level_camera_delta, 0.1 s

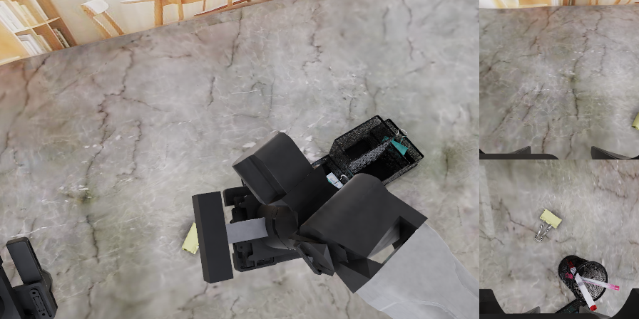R 55 555 177, -34 90 27, -16 -34 93, 47. L -282 544 78, -19 70 68, 96 0 27, 74. Camera 742, 0 90 44, 100 0 0

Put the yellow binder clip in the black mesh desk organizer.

R487518489494510532499 L500500500500500500500
